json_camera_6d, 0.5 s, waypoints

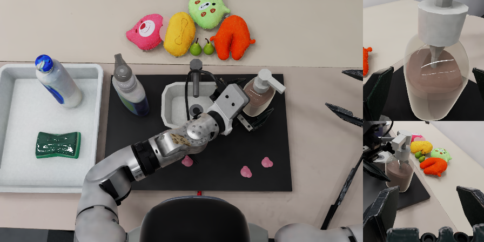R 291 -58 731, -77 -40 50, 45 -89 -1, 63. L 155 -52 833, 78 -49 39, 61 74 -29, 80. Camera 849, -4 -33 -94
{"right": {"position": [0.291, -0.058, 0.731], "rotation": [-0.447, -0.213, -0.869, 0.452, -0.892, -0.014], "gripper": 0.063}, "left": {"position": [0.155, -0.052, 0.833], "rotation": [0.138, -0.465, -0.874, 0.610, 0.735, -0.295], "gripper": 0.080}}

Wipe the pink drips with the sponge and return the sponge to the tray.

{"right": {"position": [0.296, -0.060, 0.730], "rotation": [-0.448, -0.214, -0.868, 0.467, -0.884, -0.023], "gripper": 0.063}, "left": {"position": [0.154, -0.050, 0.837], "rotation": [0.155, -0.469, -0.870, 0.610, 0.738, -0.289], "gripper": 0.082}}
